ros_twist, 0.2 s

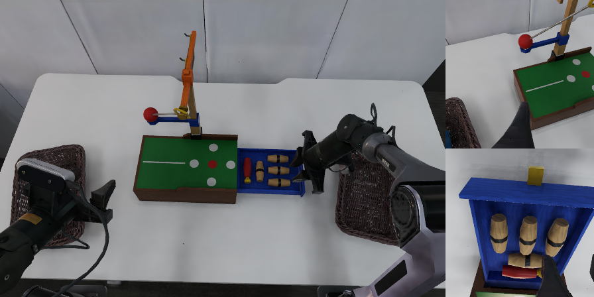R 325 -220 123, 2 37 -93, -100 -3 -3, 36. L 219 231 320, 80 -28 -53, -33 -95 0, 69. Camera -20 -15 884, 48 -1 -88, -1 -100 1

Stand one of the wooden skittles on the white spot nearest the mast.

right_twist: {linear: {x: 0.001, y: 0.001, z: 0.002}, angular: {x: -0.01, y: 0.07, z: -0.18}}
right_gripper: {position: 0.035}
left_twist: {linear: {x: 0.000, y: 0.000, z: 0.000}, angular: {x: 0.00, y: 0.00, z: 0.00}}
left_gripper: {position: 0.070}
